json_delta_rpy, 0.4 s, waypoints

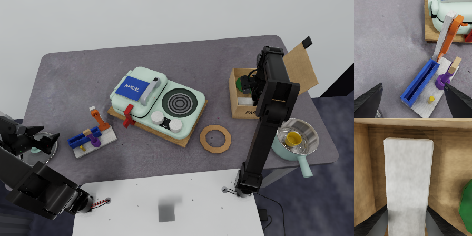R 363 -433 72, -16 -1 -99, 98 -13 -16, 40. L 222 387 199, 69 -38 -61, -48 -88 0, 71. Camera -146 -44 865, 50 -3 -87, -9 -100 -1

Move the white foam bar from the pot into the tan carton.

{"right": {"position": {"x": -2.4, "y": 4.3, "z": -2.2}, "rotation": {"roll": 1.4, "pitch": 0.2, "yaw": 0.4}, "grip": 0.58}, "left": {"rotation": {"roll": 0.1, "pitch": 0.0, "yaw": 0.0}, "grip": 0.82}}
